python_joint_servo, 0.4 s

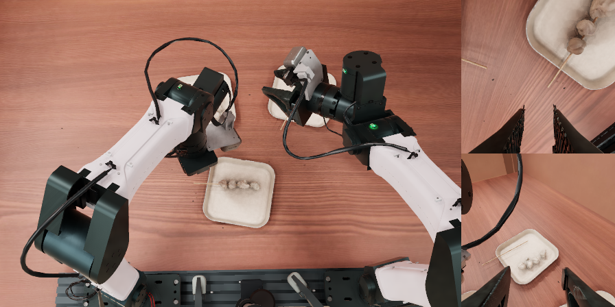R joints 15 86 50 8 -39 -17, 379 -49 218, 52 77 -36, 83 -56 -2, 44. L joints -28 102 74 -69 0 36, 259 116 100, -11 5 -99, -90 -44 8, 27. Camera 19 28 894, 31 1 -95, -2 -100 -2
right.servo_j([0.255, 1.497, 0.880, 0.135, -0.682, -0.303])
right.gripper.move(0.044)
left.servo_j([-0.491, 1.779, 1.297, -1.209, -0.005, 0.636])
left.gripper.move(0.027)

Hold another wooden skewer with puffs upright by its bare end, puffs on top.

left.servo_j([-0.529, 1.666, 1.129, -1.086, -0.013, 0.983])
left.gripper.move(0.028)
